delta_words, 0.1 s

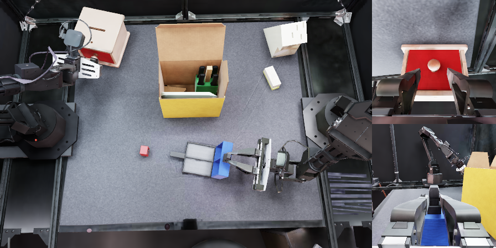R 118 877 159, -97 -15 18, 18 -1 98, 16. L -333 931 505, 16 74 65, -97 0 24, 43. Camera 1010, -1 96 29, 100 1 0

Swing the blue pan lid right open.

R right 3 down 4 near 2 ccw 1 open 20 L tipaway 0 open 1
